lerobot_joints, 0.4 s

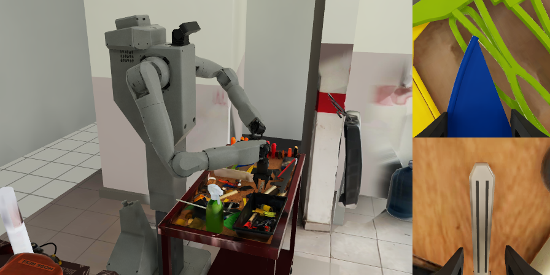R joints -26 -13 50 82 61 -44 88, 513 33 13, 1 3 -100, 100 3 1, 35. L joints 49 67 -89 -103 1 -7 57, 369 257 37, -25 -39 -89, -84 55 0, 52. Torso joints -136. Base. Head 0 58. Camera 813 -1666 903, -31 89 -34, 94 33 0
{"right_j1.pos": -25.9, "right_j2.pos": -13.2, "right_j3.pos": 50.1, "right_j4.pos": 82.1, "right_j5.pos": 61.0, "right_j6.pos": -43.5, "right_j7.pos": 88.4, "right_grip.pos": 39, "left_j1.pos": 48.5, "left_j2.pos": 67.3, "left_j3.pos": -89.2, "left_j4.pos": -102.5, "left_j5.pos": 1.3, "left_j6.pos": -7.0, "left_j7.pos": 56.9, "left_grip.pos": 58, "t1.pos": -135.5, "forward.pos": 0.0, "left.pos": 0.0, "turn_left.pos": 0.0, "pan.pos": 0.0, "tilt.pos": 57.8}

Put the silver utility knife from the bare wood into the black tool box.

{"right_j1.pos": -25.3, "right_j2.pos": -12.7, "right_j3.pos": 49.3, "right_j4.pos": 82.2, "right_j5.pos": 62.1, "right_j6.pos": -42.9, "right_j7.pos": 89.3, "right_grip.pos": 40, "left_j1.pos": 48.4, "left_j2.pos": 67.0, "left_j3.pos": -89.3, "left_j4.pos": -102.3, "left_j5.pos": 1.1, "left_j6.pos": -7.1, "left_j7.pos": 56.7, "left_grip.pos": 49, "t1.pos": -135.5, "forward.pos": -0.1, "left.pos": 0.0, "turn_left.pos": 0.0, "pan.pos": 0.0, "tilt.pos": 57.8}
